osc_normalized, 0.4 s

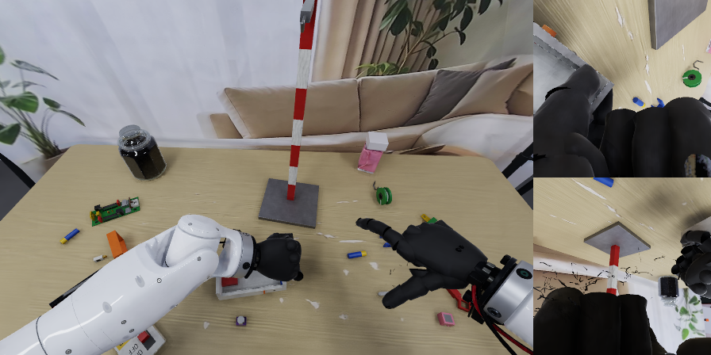R 349 -227 196, 7 60 -80, -97 -13 -19, 97, tips -39 -76 210, -22 -215 207, -4 -128 129, 4 -129 100, 23 -132 101. L 398 -39 68, 25 2 -97, 11 -99 1, 6, tips -4 154 187, 2 156 177, -21 139 96, -6 135 87, 10 128 81. Camera 161 -12 621, 68 1 -74, 0 -100 -1

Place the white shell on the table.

[-0.021, -0.040, 0.007, -0.156, -0.052, 0.050, -1.00, 0.000, 0.000, 0.000, 0.000, 0.000, 0.000, 0.000, 0.000, 0.000, 0.000, 0.000, 0.000, 0.000, 0.000, 0.000, -0.063, -0.168, -0.015, -0.003, 0.000, -0.365, 1.00, 0.000, 0.000, 0.000, 0.000, 0.000, 0.000, 0.000, 0.000, 0.000, 0.000, 0.000, 0.000, 0.000, 0.000, 0.000]
